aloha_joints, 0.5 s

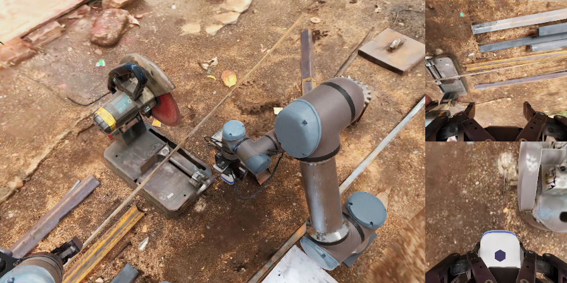R joints 85 -63 129 -156 -89 77, 459 -233 30, -1 0 -100, 99 16 -1, 66. L joints 73 -127 111 -104 -81 -14, 371 398 549, 52 0 -85, -1 100 0, 88. Camera 0 272 1277, 42 -37 -83, -67 -74 0
[1.277, -2.224, 1.944, -1.807, -1.421, -0.250, 1.00, 1.487, -1.093, 2.255, -2.730, -1.560, 1.340, 0.76]

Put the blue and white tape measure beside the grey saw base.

[1.277, -2.224, 1.944, -1.807, -1.421, -0.250, 1.00, 1.486, -1.072, 2.255, -2.750, -1.560, 1.340, 0.29]
